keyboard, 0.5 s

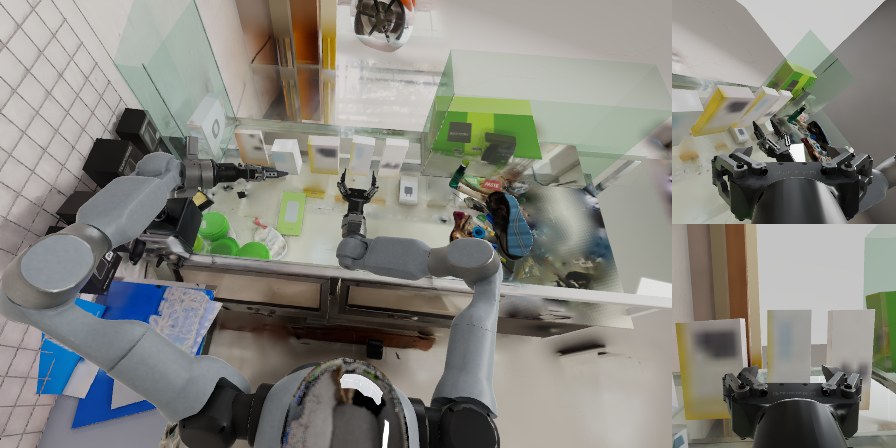R 92 943 665, 12 -3 99, 99 2 -12, 87. L -136 782 545, 89 36 29, 46 -67 -58, 101. Camera 1038, 1 90 44, 100 -1 0

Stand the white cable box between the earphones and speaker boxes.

R> a3 r38 s23
